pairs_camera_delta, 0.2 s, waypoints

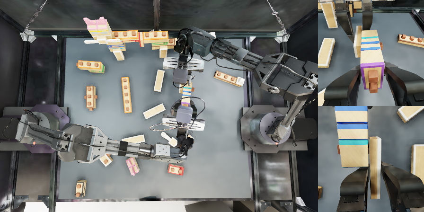R 96 -101 793, 3 60 80, -99 -12 13, 15. L 104 -13 751, 17 -82 54, 98 11 -15, 31. Camera 850, 2 -11 -99

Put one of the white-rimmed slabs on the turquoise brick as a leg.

R: position x=+1 y=+2 z=+5 rotation rx=-0.6 ry=+0.9 rz=+0.1 grip=-15 | L: position x=+0 y=+2 z=+4 rotation rx=-0.6 ry=-0.5 rz=+0.2 grip=-31
